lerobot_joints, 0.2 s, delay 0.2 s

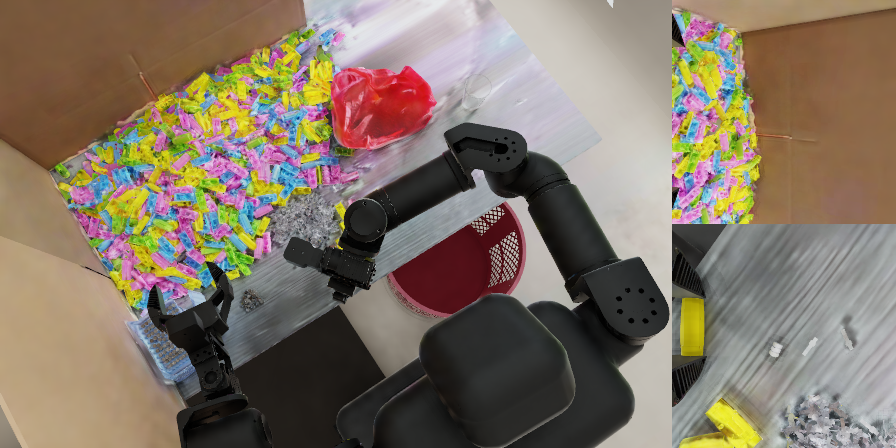R joints -83 -15 103 -94 -153 42 -68, 319 37 13, 0 0 -100, 59 -81 0, 44. L joints 2 20 28 -151 46 75 6, 471 297 252, 94 -14 -30, -14 -99 2, 94. Camera 147 167 1326, 22 -14 -97, -54 -84 -1
{"right_j1.pos": -82.5, "right_j2.pos": -14.5, "right_j3.pos": 103.3, "right_j4.pos": -94.0, "right_j5.pos": -152.7, "right_j6.pos": 42.2, "right_j7.pos": -67.7, "right_grip.pos": 47, "left_j1.pos": 2.5, "left_j2.pos": 20.5, "left_j3.pos": 28.1, "left_j4.pos": -151.3, "left_j5.pos": 46.4, "left_j6.pos": 75.0, "left_j7.pos": 6.0, "left_grip.pos": 100}

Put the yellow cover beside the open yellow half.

{"right_j1.pos": -83.0, "right_j2.pos": -14.6, "right_j3.pos": 103.2, "right_j4.pos": -94.3, "right_j5.pos": -153.8, "right_j6.pos": 42.4, "right_j7.pos": -68.5, "right_grip.pos": 38, "left_j1.pos": 2.5, "left_j2.pos": 20.5, "left_j3.pos": 28.1, "left_j4.pos": -151.3, "left_j5.pos": 46.4, "left_j6.pos": 75.0, "left_j7.pos": 6.0, "left_grip.pos": 100}
